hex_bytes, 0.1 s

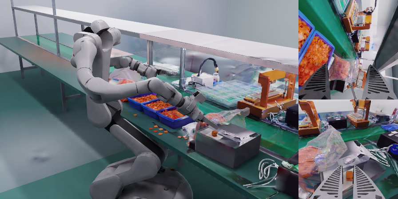R 335 688 1498, 76 61 22, 28 0 -96, 31. L 143 612 1987, 87 34 -35, 33 -94 -11, 119. Camera 869, 0 34 94, 100 0 0

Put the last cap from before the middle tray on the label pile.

7C96FE77B81C8097DDB8B800800800800800800026
